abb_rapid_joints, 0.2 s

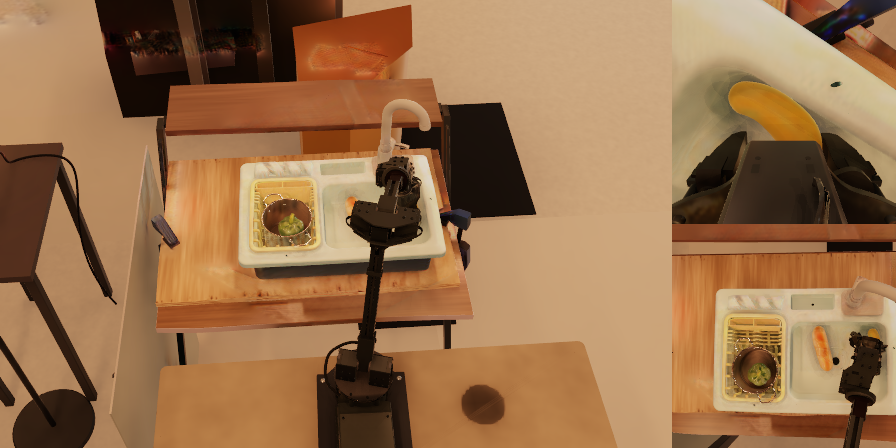R joints -14 18 7 -7 58 46, 356 -107 14, 7 -12 -99, -84 -54 1, 55. Camera -623 79 1166, 64 -3 -76, -5 -100 0
MoveAbsJ [-14.1,18.3,6.5,-6.8,57.6,46.3], vmax, fine, tool0;
g_MoveTo 54.5;

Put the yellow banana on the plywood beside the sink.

MoveAbsJ [-14.1,18.3,6.4,-6.8,57.6,46.3], vmax, fine, tool0;
g_MoveTo 55.7;
